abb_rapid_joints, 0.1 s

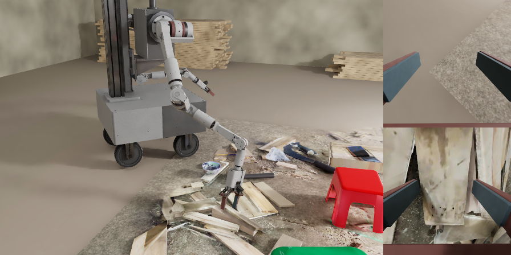R joints 87 -50 -65 -42 21 70 29, 120 -861 41, -29 -17 -94, -90 -28 33, 78. L joints -80 -89 102 -103 14 46 -17, 646 395 238, 75 1 -66, 0 -100 -2, 78. Torso joints 86. Base. Camera -604 -2114 972, 37 86 -34, 92 -39 0
T_ROB_R: MoveAbsJ [86.9,-49.5,-64.6,-41.6,21.2,70.1,29.3], vmax, fine, tool0;
T_ROB_R: g_MoveTo 77.6;
T_ROB_L: MoveAbsJ [-80.3,-88.6,102.2,-102.8,14.2,46.1,-16.8], vmax, fine, tool0;
T_ROB_L: g_MoveTo 78.2;
Set_torso [86.0];
Set_base [0.0,0.0,0.0];

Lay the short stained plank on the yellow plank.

T_ROB_R: MoveAbsJ [89.2,-49.6,-66.2,-39.8,18.9,70.8,30.2], vmax, fine, tool0;
T_ROB_R: g_MoveTo 78.1;
